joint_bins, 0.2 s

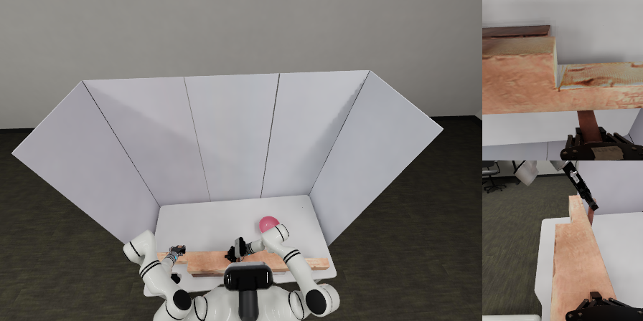R joints 99 110 128 -70 -76 48 -163, 281 93 157, 1 72 -70, 100 -2 0, 0. L joints -64 -57 -139 109 36 -52 11, 338 367 184, 61 -3 -80, 3 100 -1, 30. Camera -77 34 1421, 66 -4 -75, -5 -100 1

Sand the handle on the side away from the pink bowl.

128 128 128 128 128 128 128 0 133 133 128 121 140 134 120 0
